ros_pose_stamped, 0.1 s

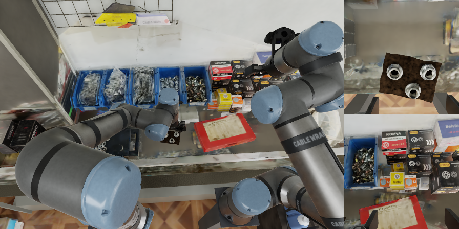R 371 -343 410, 47 -1 -88, -3 -100 0, 87. L 334 -8 60, 1 -1 -100, 0 -100 1, 87. Camera -133 5 964, 54 -3 -84, -6 -100 -1
right_pose: {position: {x: 0.3714, y: -0.3433, z: 0.4103}, orientation: {x: 0.969, y: -0.017, z: 0.245, w: 0.003}}
right_gripper: {position: 0.0874}
left_pose: {position: {x: 0.3340, y: -0.0075, z: 0.0599}, orientation: {x: 1.000, y: 0.001, z: 0.003, w: 0.005}}
left_gripper: {position: 0.0870}

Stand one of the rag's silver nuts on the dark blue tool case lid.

left_pose: {position: {x: 0.3288, y: -0.0110, z: 0.0544}, orientation: {x: 1.000, y: 0.002, z: 0.002, w: 0.002}}
left_gripper: {position: 0.0876}
